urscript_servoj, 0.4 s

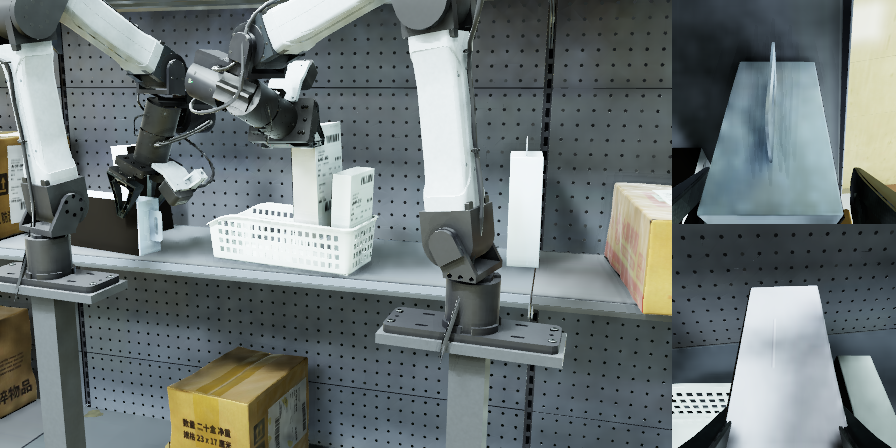R joints 77 98 74 -49 67 69, 226 -7 212, 93 -9 -37, -8 -100 4, 39. L joints -15 82 52 -63 -21 83, 222 312 83, 4 36 -93, -99 14 1, 72. Camera -785 -437 305, 92 35 -21, 35 -94 0
servoj([1.3498, 1.7058, 1.2962, -0.8578, 1.1737, 1.2026]) # right
rq_move(155) # right
servoj([-0.2606, 1.4367, 0.9087, -1.0998, -0.3591, 1.4421]) # left
rq_move(67) # left

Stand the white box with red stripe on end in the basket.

servoj([1.3457, 1.7208, 1.1491, -0.6828, 1.1624, 1.2031]) # right
rq_move(167) # right
servoj([-0.2503, 1.4565, 0.9070, -1.0791, -0.3583, 1.4538]) # left
